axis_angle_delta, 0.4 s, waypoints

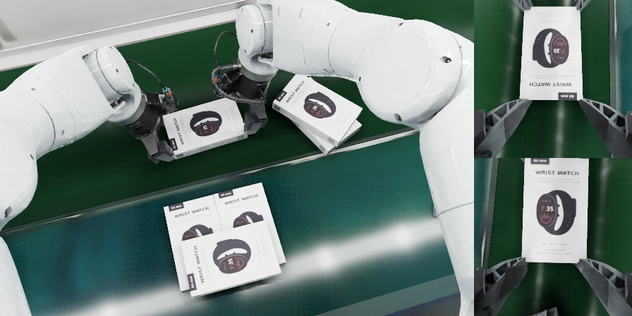R 535 -106 18, -1 21 -98, 100 6 0, 79. L 522 65 16, 2 -30 -95, -100 -6 0, 78. Camera 96 28 787, 40 -11 -91, -27 -96 0

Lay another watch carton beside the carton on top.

right position: -0.1 1.1 1.2; rotation: 0.00 0.02 1.00 1.0
left position: -0.1 -1.3 1.2; rotation: -1.00 0.02 -0.09 0.4; gripper: 7.9
